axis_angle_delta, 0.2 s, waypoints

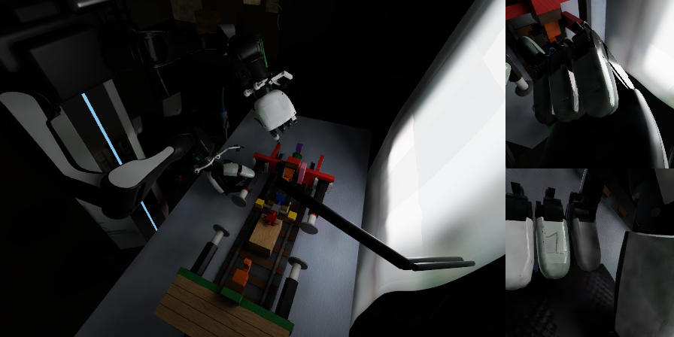R 372 129 84, 100 -9 1, -1 1 100, 28, tips 39 95 68, 40 41 73, 23 74 8, 39 72 -5, 53 72 -17. L 390 228 231, -32 4 -95, 87 -40 -31, 38, tips 28 -104 73, 31 -40 76, 20 -74 9, 32 -73 -5, 47 -73 -20. Camera 619 -317 679, -32 60 -73, 88 47 0

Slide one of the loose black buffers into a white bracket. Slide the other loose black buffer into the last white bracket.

right position: 0.0 0.0 -0.3; rotation: -0.23 0.93 -0.29 0.3; gripper: 0.0; thumb: 0.0 0.0 0.0; middle: 0.0 0.0 0.0; ring: 0.0 0.0 0.0; little: 0.0 0.0 0.0
left position: 0.0 0.0 0.0; rotation: 0.69 0.46 -0.56 0.1; gripper: 4.3; thumb: 0.0 0.0 0.0; index: 0.0 -0.1 0.0; little: 0.0 0.0 0.0
